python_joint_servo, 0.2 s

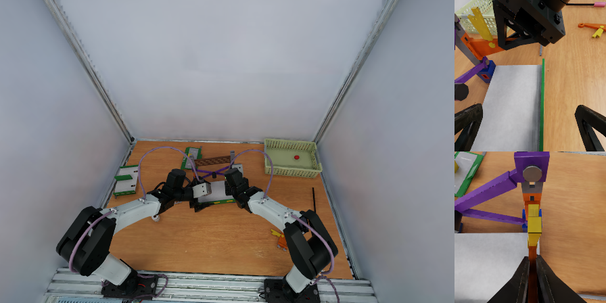R joints 36 99 63 -10 18 19, 401 -82 118, 71 13 -69, 16 -99 -2, 7. L joints -27 94 50 5 35 37, 330 25 126, 29 -80 -52, -96 -24 -17, 92. Camera -51 -64 895, 63 2 -77, 3 -100 0
right.servo_j([0.626, 1.723, 1.091, -0.181, 0.317, 0.334])
right.gripper.move(0.007)
left.servo_j([-0.475, 1.646, 0.874, 0.086, 0.616, 0.647])
left.gripper.move(0.092)

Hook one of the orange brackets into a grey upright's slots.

right.servo_j([0.649, 1.686, 0.991, -0.062, 0.180, 0.404])
right.gripper.move(0.000)
